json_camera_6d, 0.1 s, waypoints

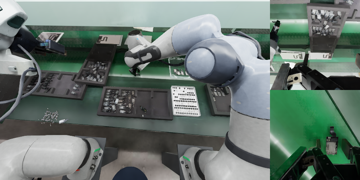R 14 -140 882, 6 51 86, -64 68 -36, 44. L -320 -147 434, 8 -4 100, -100 -4 8, 88. Camera 704, -3 -47 -88
{"right": {"position": [0.014, -0.140, 0.882], "rotation": [0.763, 0.534, -0.365, -0.644, 0.677, -0.357], "gripper": 0.044}, "left": {"position": [-0.320, -0.147, 0.434], "rotation": [-0.040, 0.998, 0.048, -0.996, -0.044, 0.081], "gripper": 0.088}}

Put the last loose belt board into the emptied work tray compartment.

{"right": {"position": [0.013, -0.137, 0.887], "rotation": [0.769, 0.533, -0.354, -0.638, 0.681, -0.359], "gripper": 0.003}, "left": {"position": [-0.320, -0.147, 0.434], "rotation": [-0.040, 0.998, 0.048, -0.996, -0.044, 0.081], "gripper": 0.088}}
